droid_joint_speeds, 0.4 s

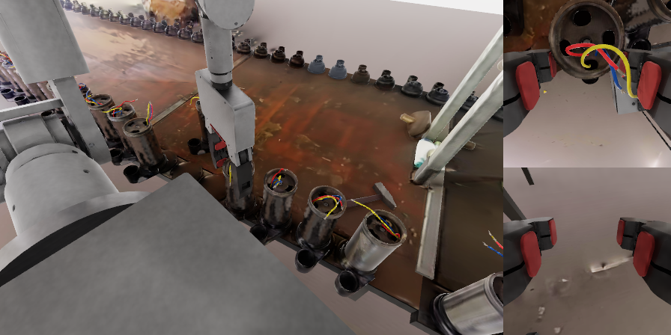R joints 68 -95 83 75 -66 -11 -116, 486 -427 -223, 75 -4 -66, -3 -100 2, 106. L joints -82 70 79 -124 -153 55 -13, 381 404 170, 0 1 -100, -25 -97 -1, 106. Torso joints 562. Base. Head 46 48. Camera 120 44 698, 46 48 -74, 72 -69 0

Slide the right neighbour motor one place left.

[0.00, 0.00, 0.00, 0.00, 0.00, 0.00, 0.00, 0.00, 0.15, -0.08, -0.10, 0.02, 0.17, -0.05, -0.18, 0.00, 0.000, 0.000, 0.000, 0.000, 0.00, 0.00]
